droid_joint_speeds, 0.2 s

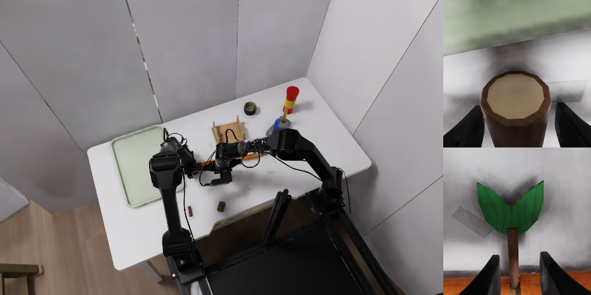R joints 55 129 -89 -14 51 -107, 282 34 39, 17 -3 -98, 17 99 0, 26. L joints -15 125 -73 -29 45 -73, 357 135 17, -6 -35 -94, 98 -19 1, 50. Camera -333 279 1292, 49 -20 -85, -38 -92 -1

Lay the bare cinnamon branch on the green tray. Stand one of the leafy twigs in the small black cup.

[-0.01, 0.07, 0.00, -0.01, -0.06, 0.01, 0.74, 0.11, 0.03, 0.03, -0.22, 0.04, 0.28, 0.50]
